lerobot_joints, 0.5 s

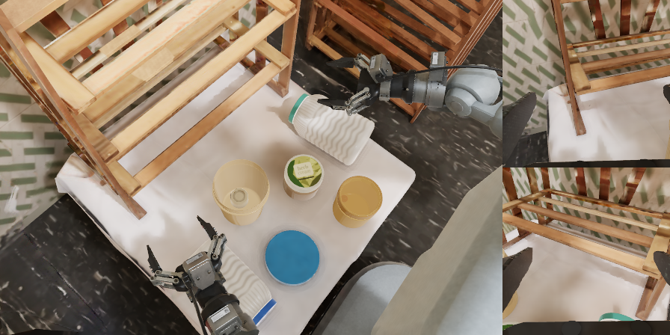R joints -102 59 51 109 31 2 -31, 414 -306 271, 88 40 -26, 41 -91 0, 100. L joints 93 -72 -22 -117 -9 4 4, 440 138 262, 93 -29 -24, -31 -95 -2, 100. Camera 179 222 1057, 26 -32 -91, -77 -63 0
{"right_j1.pos": -101.8, "right_j2.pos": 58.9, "right_j3.pos": 51.0, "right_j4.pos": 109.0, "right_j5.pos": 31.2, "right_j6.pos": 1.5, "right_j7.pos": -31.0, "right_grip.pos": 100, "left_j1.pos": 93.1, "left_j2.pos": -71.6, "left_j3.pos": -21.8, "left_j4.pos": -117.4, "left_j5.pos": -9.1, "left_j6.pos": 3.8, "left_j7.pos": 3.8, "left_grip.pos": 100}

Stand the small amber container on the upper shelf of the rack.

{"right_j1.pos": -101.8, "right_j2.pos": 58.9, "right_j3.pos": 51.0, "right_j4.pos": 109.1, "right_j5.pos": 31.1, "right_j6.pos": 1.5, "right_j7.pos": -30.9, "right_grip.pos": 100, "left_j1.pos": 98.3, "left_j2.pos": -64.3, "left_j3.pos": -14.3, "left_j4.pos": -111.1, "left_j5.pos": -6.4, "left_j6.pos": -9.2, "left_j7.pos": 12.6, "left_grip.pos": 100}
